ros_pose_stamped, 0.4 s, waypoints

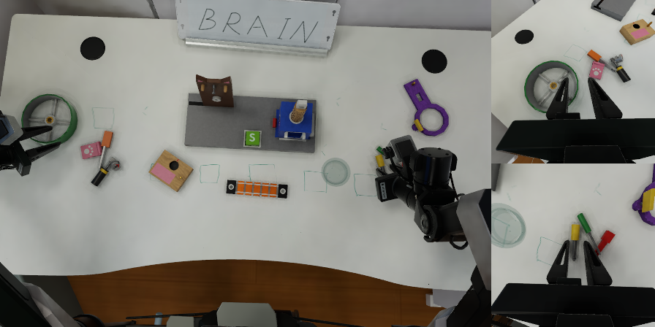R 350 -290 19, 49 16 -86, 32 -95 0, 30. L 390 436 58, 46 -68 -57, -82 -57 1, 39. Camera 195 14 951, 17 1 -99, 3 -100 0
right_pose: {position: {x: 0.3497, y: -0.2905, z: 0.0188}, orientation: {x: -0.952, y: -0.155, z: -0.262, w: 0.041}}
right_gripper: {position: 0.0297}
left_pose: {position: {x: 0.3897, y: 0.4365, z: 0.0583}, orientation: {x: 0.786, y: -0.410, z: 0.407, w: 0.218}}
left_gripper: {position: 0.0389}

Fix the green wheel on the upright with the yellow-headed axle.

right_pose: {position: {x: 0.3488, y: -0.2898, z: 0.0173}, orientation: {x: -0.952, y: -0.156, z: -0.260, w: 0.041}}
right_gripper: {position: 0.0000}
left_pose: {position: {x: 0.3899, y: 0.4363, z: 0.0583}, orientation: {x: 0.786, y: -0.411, z: 0.407, w: 0.218}}
left_gripper: {position: 0.0385}
